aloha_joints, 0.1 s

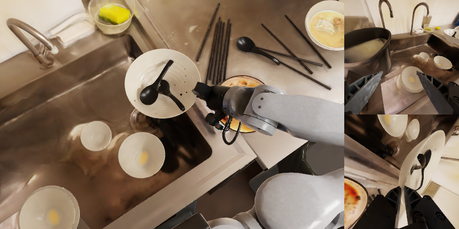R joints -27 14 3 -139 -25 8 25, 363 -249 247, 70 26 -67, 48 53 70, 2. L joints -1 55 4 -128 -62 25 -44, 249 405 327, 75 -29 -60, -37 -93 -1, 78. Camera 87 -9 1111, 28 -16 -95, -51 -86 0
[-0.019, 0.968, 0.078, -2.235, -1.083, 0.444, -0.774, 1.00, -0.469, 0.251, 0.060, -2.426, -0.444, 0.145, 0.443, 0.03]

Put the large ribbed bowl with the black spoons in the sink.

[-0.019, 0.968, 0.078, -2.235, -1.083, 0.444, -0.774, 1.00, -0.481, 0.093, 0.050, -2.411, -0.470, 0.303, 0.504, 0.00]
